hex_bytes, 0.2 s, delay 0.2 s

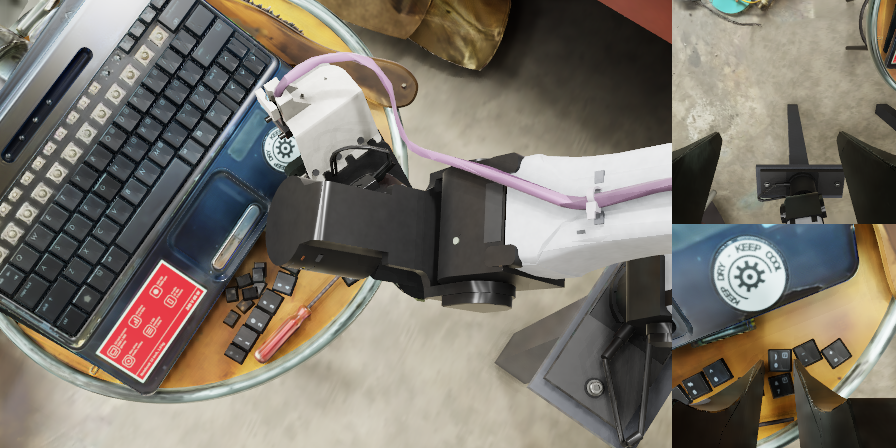R 2 738 187, -39 75 54, 80 -1 60, 21. L -265 451 -148, -38 88 28, 58 0 81, 87. Camera 757, 0 98 22, 100 0 0

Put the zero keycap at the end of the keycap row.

7E780B80A7F17FB7F4DBF800800800800800800000
